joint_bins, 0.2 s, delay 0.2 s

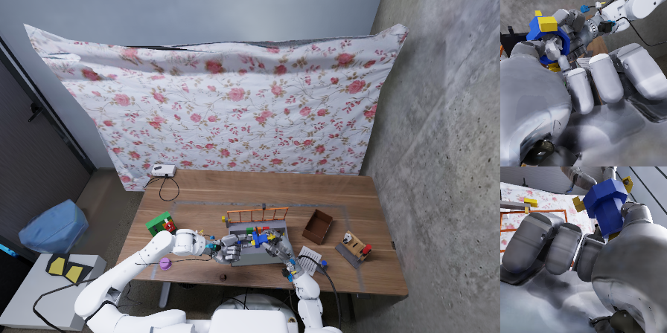R joints -85 -10 -4 -120 35 13 35, 380 -45 330, -5 89 46, -97 -16 19, 33, tips -53 -140 234, -51 -183 235, -22 -137 133, -3 -139 130, 16 -145 125. L joints 32 77 26 -136 -164 38 52, 372 8 328, 2 -99 14, -23 -14 -96, 23, tips -74 146 220, -72 176 220, -35 144 124, -15 144 123, 4 153 118. Camera -81 -19 1332, 65 3 -76, 3 -100 -2

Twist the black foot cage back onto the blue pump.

128 128 128 128 128 128 128 0 128 128 128 128 128 128 128 128 128 128 128 128 128 128 128 131 125 124 138 162 146 116 70 128 128 128 128 128 128 128 128 128 128 128 128 128 128 128
